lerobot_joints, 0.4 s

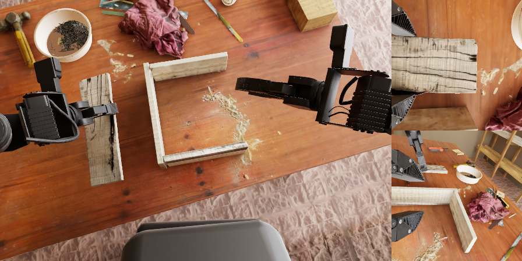R joints -19 -63 15 -121 -145 42 -39, 422 -106 239, 37 73 -58, 11 -65 -75, 49. L joints -91 79 -108 -122 139 21 49, 411 268 92, 36 -14 -92, 19 -96 22, 87. Camera 150 -1 868, 27 2 -96, 0 -100 -2
{"right_j1.pos": -19.4, "right_j2.pos": -62.5, "right_j3.pos": 15.3, "right_j4.pos": -120.8, "right_j5.pos": -145.0, "right_j6.pos": 42.1, "right_j7.pos": -39.4, "right_grip.pos": 45, "left_j1.pos": -90.9, "left_j2.pos": 78.6, "left_j3.pos": -108.2, "left_j4.pos": -122.3, "left_j5.pos": 139.4, "left_j6.pos": 20.9, "left_j7.pos": 49.2, "left_grip.pos": 80}

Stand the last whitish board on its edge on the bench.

{"right_j1.pos": -22.9, "right_j2.pos": -53.6, "right_j3.pos": 22.4, "right_j4.pos": -126.9, "right_j5.pos": -140.2, "right_j6.pos": 35.4, "right_j7.pos": -46.5, "right_grip.pos": 45, "left_j1.pos": -91.3, "left_j2.pos": 79.4, "left_j3.pos": -106.7, "left_j4.pos": -122.2, "left_j5.pos": 141.5, "left_j6.pos": 20.1, "left_j7.pos": 40.8, "left_grip.pos": 63}
